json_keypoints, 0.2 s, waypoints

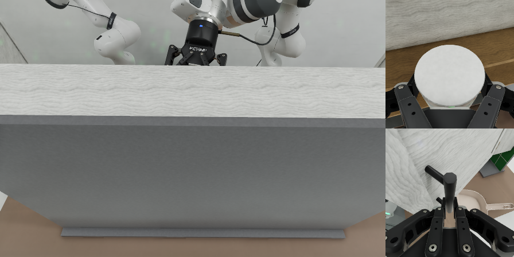R 374 -696 356, 26 71 -65, 94 -34 0, 16. L 655 -38 499, 83 -21 -52, -25 -97 -1, 77. Camera 1055 -30 879, -60 0 -80, -1 100 1
{"right": {"points": [343.4, -781.2, 434.6, 357.5, -689.7, 356.1, 391.3, -701.8, 356.3]}, "left": {"points": [556.1, -12.3, 561.0, 643.2, -84.8, 498.6, 667.7, 8.8, 499.2]}}

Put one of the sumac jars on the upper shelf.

{"right": {"points": [347.6, -779.3, 435.4, 369.0, -689.4, 358.1, 388.2, -696.3, 358.1]}, "left": {"points": [578.1, -10.7, 560.4, 670.6, -63.5, 498.3, 684.6, -9.3, 498.5]}}
